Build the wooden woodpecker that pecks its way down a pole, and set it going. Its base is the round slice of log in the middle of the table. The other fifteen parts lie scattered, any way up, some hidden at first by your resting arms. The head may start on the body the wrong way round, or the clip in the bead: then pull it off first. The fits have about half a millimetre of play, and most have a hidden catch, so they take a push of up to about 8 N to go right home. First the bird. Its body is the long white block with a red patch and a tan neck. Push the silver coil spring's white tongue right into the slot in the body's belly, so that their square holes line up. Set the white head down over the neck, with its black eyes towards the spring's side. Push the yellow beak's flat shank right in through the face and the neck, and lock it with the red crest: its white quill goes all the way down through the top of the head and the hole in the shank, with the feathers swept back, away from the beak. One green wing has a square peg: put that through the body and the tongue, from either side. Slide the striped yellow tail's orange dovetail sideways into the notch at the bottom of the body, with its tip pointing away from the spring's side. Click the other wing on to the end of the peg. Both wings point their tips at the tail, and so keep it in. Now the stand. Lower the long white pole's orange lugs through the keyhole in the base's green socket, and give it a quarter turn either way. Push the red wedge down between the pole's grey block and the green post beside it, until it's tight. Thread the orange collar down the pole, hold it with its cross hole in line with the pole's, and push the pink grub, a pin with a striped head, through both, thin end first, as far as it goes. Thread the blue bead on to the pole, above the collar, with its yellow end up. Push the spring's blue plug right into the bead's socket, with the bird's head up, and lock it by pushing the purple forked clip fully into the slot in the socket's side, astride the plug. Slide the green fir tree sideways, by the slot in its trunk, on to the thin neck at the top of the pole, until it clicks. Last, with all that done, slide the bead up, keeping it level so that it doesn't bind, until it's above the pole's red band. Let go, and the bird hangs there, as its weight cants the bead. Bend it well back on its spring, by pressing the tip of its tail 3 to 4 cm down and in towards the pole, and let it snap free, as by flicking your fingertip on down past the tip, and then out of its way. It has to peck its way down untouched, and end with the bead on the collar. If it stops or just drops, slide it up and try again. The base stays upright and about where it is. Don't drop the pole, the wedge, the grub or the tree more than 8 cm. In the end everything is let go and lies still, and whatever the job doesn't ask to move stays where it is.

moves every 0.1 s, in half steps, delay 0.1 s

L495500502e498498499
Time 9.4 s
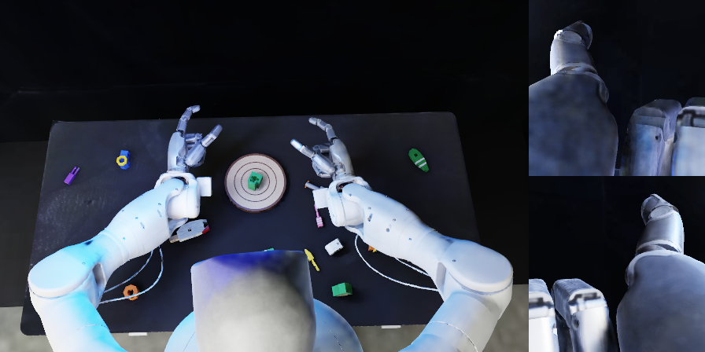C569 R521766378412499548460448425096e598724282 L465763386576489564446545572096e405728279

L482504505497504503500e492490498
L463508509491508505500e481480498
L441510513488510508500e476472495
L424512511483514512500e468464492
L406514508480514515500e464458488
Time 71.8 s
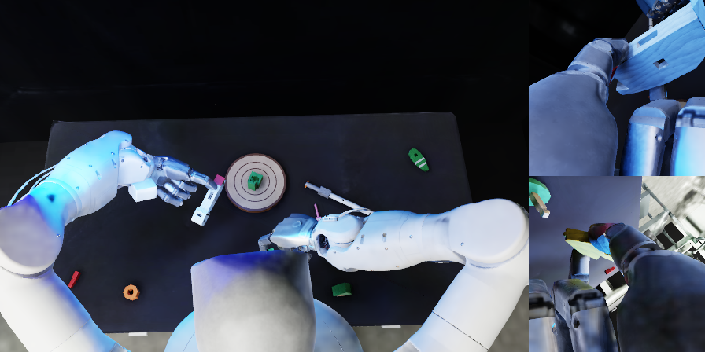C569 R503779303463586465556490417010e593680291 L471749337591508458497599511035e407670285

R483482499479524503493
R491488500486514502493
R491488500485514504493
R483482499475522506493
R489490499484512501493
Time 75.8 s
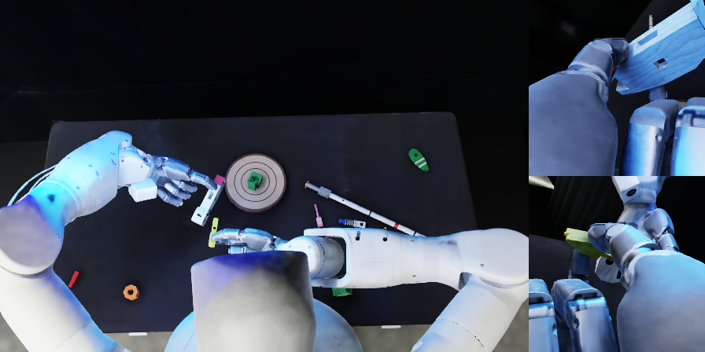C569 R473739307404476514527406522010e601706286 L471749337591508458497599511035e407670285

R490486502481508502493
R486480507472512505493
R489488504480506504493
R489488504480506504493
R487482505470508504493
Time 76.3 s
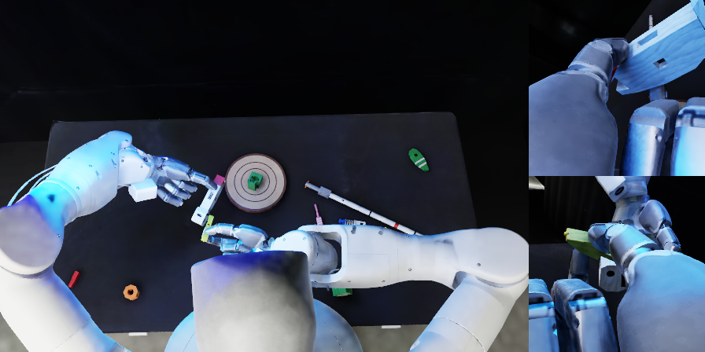C569 R470736309407476527533414538010e599708287 L471749337591508458497599511035e407670285

R492488503481506502493
R493486506480504504493
R487480509467506505493
R485480509464506506493
R487480509464504506493
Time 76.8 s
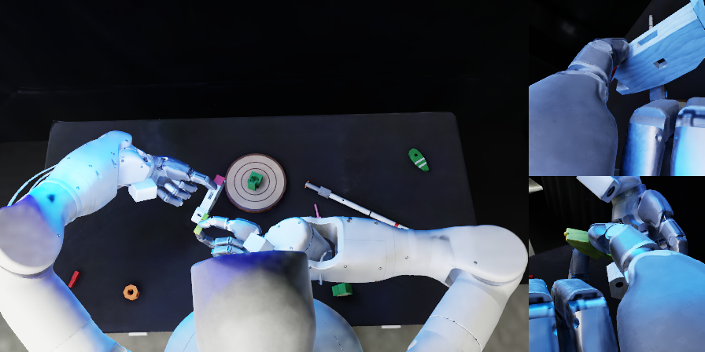C569 R467731311410481539540428557010e597709289 L471749337591508458497599511035e407670285

R490480513464502506493
R491480511464500506493
R492484512465498508493
R494486513465496508493
R497492512467494509493
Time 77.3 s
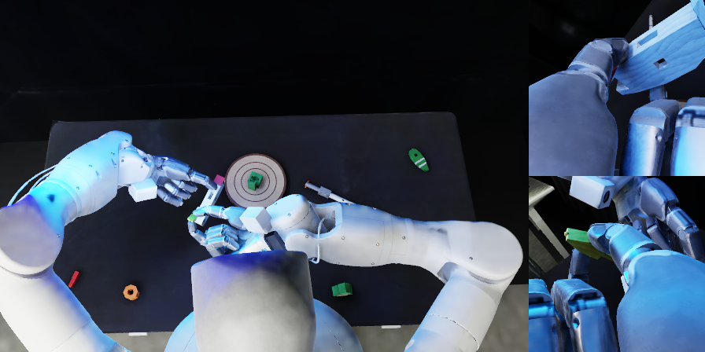C569 R464726314411491545544455578010e595709290 L471749337591508458497599511035e407670285

R497492512472494509493
R498496508480496506493
R499498506481494507493
R501500507476492509493
R501500507478494510493
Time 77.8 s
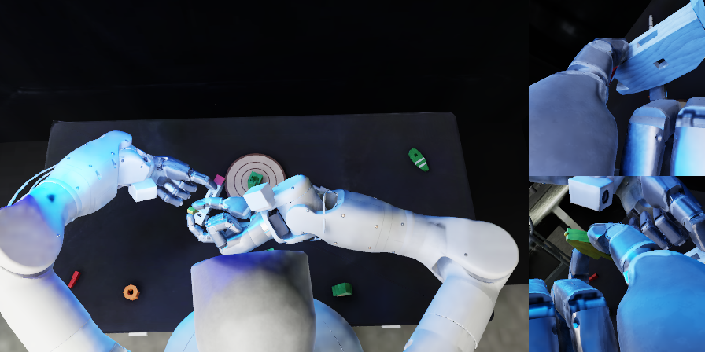C569 R464725317409494542542478588010e593710291 L471749337591508458497599511035e407670285

R501504503489496506493e498490504
R502506501495498502493e500484504
R501504503
R501506503497498501493
R499506502497498503493
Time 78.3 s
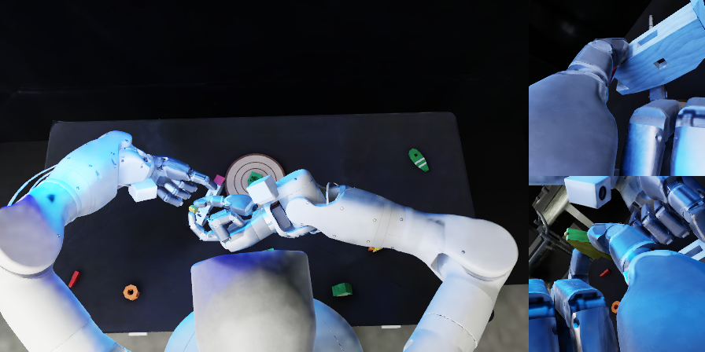C569 R465727318408495540540487591010e593710291 L471749337591508458497599511035e407670285

R500506500
R499506502497498501493
R501506503497498503493e497488505
R500508500e498486504
R501506503497500501493
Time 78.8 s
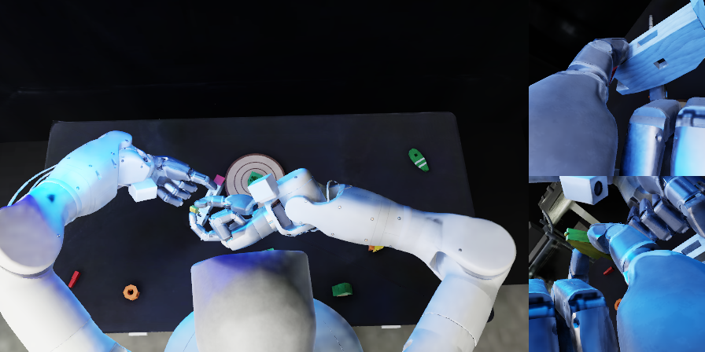C569 R465729319408494539539491592010e593709292 L471749337591508458497599511035e407670285

R499504502
hold
hold
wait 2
R501504498
R501506498497500501493
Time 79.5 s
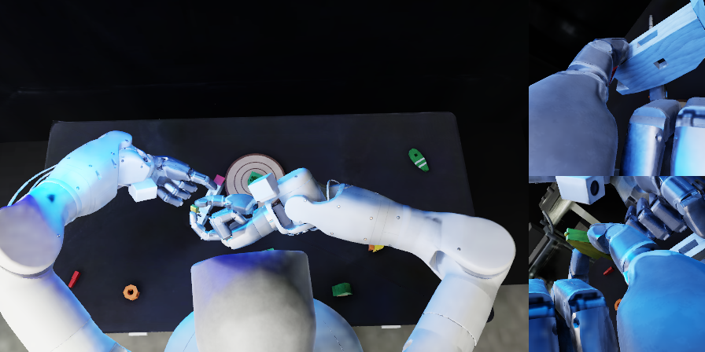C569 R465730319408494539539492592010e592709292 L471749337591508458497599511035e407670285

R501506498
R500506500
R500508500
R500508500
R501506498499502502493
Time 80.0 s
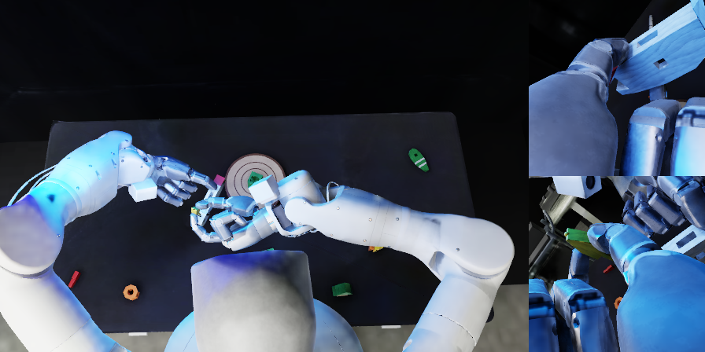C569 R465732319408494539539493592010e592710292 L471749337591508458497599511035e407670285

R501506498
R502504501
hold
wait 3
R499500502
R499504502
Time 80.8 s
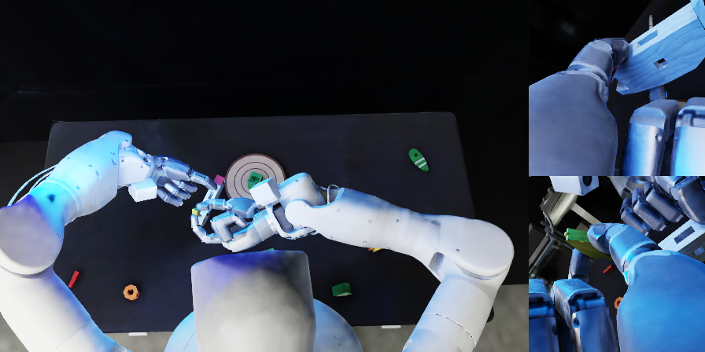C569 R465733319408494540540494591010e593711291 L471749337591508458497599511035e407670285

R499506502
R499506502
R500506500
R500506500
R499506502
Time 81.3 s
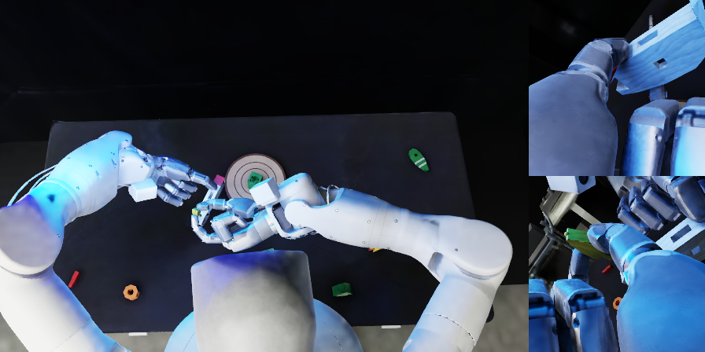C569 R465734319408494540540494591010e592711291 L471749337591508458497599511035e407670285

hold
hold
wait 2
R500508500
R499514502
R499514502
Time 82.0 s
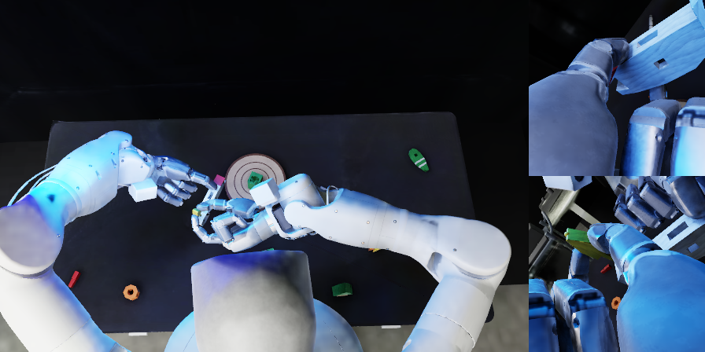C569 R465735319408494540540494591010e592712291 L471749337591508458497599511035e407670285

R500512500
R502510501
R499510502
R499510502
R500508500
